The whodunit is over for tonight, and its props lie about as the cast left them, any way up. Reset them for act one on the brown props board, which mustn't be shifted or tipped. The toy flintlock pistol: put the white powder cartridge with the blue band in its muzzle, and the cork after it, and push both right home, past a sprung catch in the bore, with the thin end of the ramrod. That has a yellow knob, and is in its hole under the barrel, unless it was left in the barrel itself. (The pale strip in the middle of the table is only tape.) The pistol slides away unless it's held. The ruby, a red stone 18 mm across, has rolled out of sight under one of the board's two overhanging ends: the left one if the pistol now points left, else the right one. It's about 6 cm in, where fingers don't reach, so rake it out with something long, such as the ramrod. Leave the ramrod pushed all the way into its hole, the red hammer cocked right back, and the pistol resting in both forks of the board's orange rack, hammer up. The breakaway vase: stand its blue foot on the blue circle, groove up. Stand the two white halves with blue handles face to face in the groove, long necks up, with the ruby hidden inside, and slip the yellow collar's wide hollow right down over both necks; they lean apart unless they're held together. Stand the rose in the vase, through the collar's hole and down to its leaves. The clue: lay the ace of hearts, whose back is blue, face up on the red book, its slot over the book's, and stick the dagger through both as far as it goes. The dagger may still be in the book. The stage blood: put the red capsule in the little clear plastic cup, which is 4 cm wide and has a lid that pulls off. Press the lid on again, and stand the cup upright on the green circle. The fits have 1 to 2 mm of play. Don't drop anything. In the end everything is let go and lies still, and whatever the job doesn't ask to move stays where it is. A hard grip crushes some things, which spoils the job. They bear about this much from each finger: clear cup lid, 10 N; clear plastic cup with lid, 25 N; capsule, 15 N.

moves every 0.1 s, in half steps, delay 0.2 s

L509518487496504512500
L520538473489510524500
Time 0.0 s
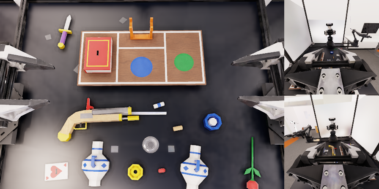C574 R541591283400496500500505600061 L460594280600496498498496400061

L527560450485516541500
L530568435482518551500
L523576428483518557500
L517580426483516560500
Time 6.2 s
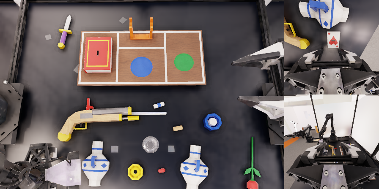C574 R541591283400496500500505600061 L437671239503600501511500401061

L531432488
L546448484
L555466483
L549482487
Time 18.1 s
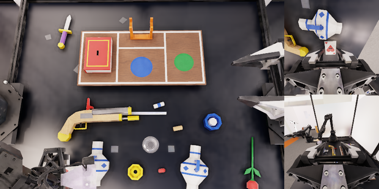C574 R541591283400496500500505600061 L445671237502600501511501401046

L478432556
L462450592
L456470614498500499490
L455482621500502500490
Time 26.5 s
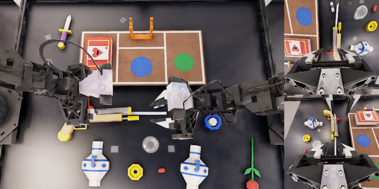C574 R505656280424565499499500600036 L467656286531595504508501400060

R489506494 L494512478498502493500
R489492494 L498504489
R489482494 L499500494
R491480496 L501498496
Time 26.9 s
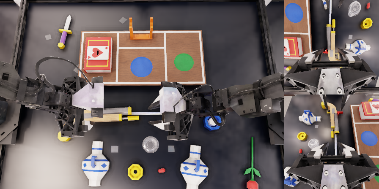C574 R504663280428569499499500600036 L465660281535594501507499400060

R491480496 L501498496
R491480496 L501498496
R491482496
R494484498
R496488499
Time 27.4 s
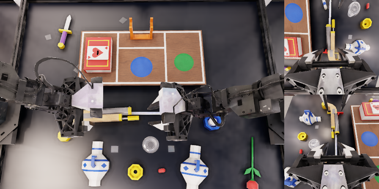C574 R503663280427569499499500600036 L465660280536593501507498400060

R497492500
R497496500
hold
hold
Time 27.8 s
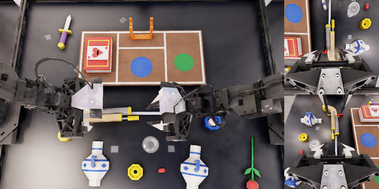C574 R503661280426568499499500600036 L465660280536593501507498400060

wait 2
R487512501500498500500 L509522502
R473522500500496500500 L516540502
R479526502 L512540501
R481530506 L510538503
R482530507500500497500 L512536504
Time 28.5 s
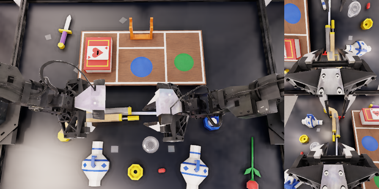C574 R500661279425566497496499600036 L467663280537593501507498400060

R484530508 L510534503
R487524508 L509528504
R488524509 L508514503
R488524509 L506506505
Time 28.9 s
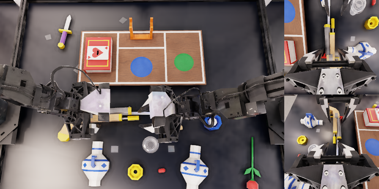C574 R496664278425567496494499600036 L468669280536593501506498400060

R491524508 L505502504
R491524508 L505502504
R491522508 L505502504
R493520510 L505502504
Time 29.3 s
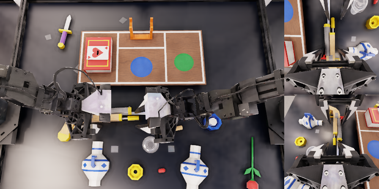C574 R494666278426567496494499600036 L468670280536593501506498400060

R498516509 L505500504
R501512508 L505500504
R503512510 L505498504
R503512510
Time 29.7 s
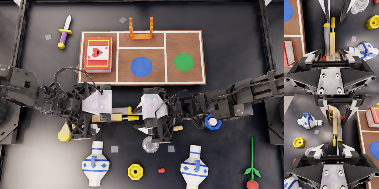C574 R492668278426567496494499600036 L468670280536593501506499400060

R503512510
R502508507
R502506504
R502504501
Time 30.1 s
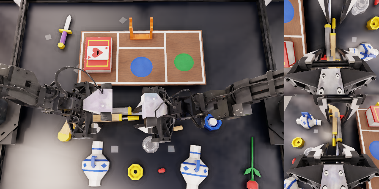C574 R493669279426567497495499600036 L469670280536593501507499400060

hold
hold
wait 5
R500500500499498502464 L500500500500500500466
R500498500499498502464 L498500499502500501466
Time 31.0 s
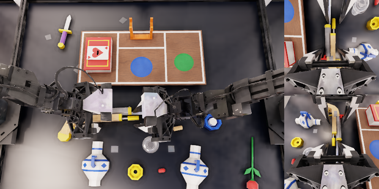C574 R493669279426567497496500600036 L469670280536593501507498400060

R500500503502500501478 L498500499502500501478
R502502501502500501488 L501500498500500500488
R501502498500500500488 L500500497500500500488
R503502500500500500488 L500500497500500500488
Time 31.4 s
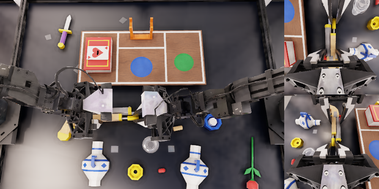C574 R492669279426567497496500600013 L469670280536593502507499400039

R502502497
hold
R504502498
hold
hold
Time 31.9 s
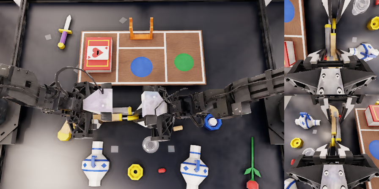C574 R492669280425567497496500600013 L469670280536593502507499400039

hold
hold
R510500500
R520500500
R546498502
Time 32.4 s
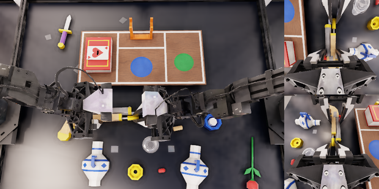C574 R492669280425566497496500600013 L469670280536593502507499400039

R568498503
R580498502
R585496503
R585496503
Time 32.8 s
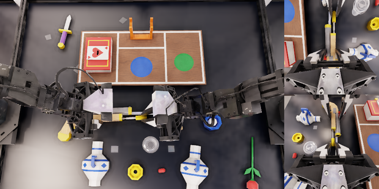C574 R500669280425566497497500600013 L469670280536593502508499400039

R584494504
R591486505
R598476505
R590458529507502498490
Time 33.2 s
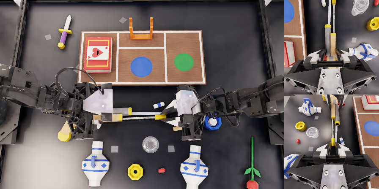C574 R516669280426567497496500600013 L469670280536593502507499400039

R575444553515506493490
R552442591520514483490
R534446612523518475490
R533450624521516468490
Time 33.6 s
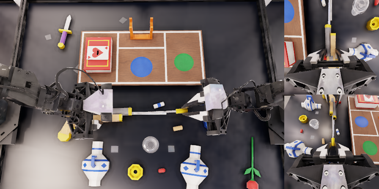C574 R530661286427569502497494600013 L469670280536593502507499400039

R533446624515514466490
R552446615506508465490
R563446606499504464490
R577446591489498467490
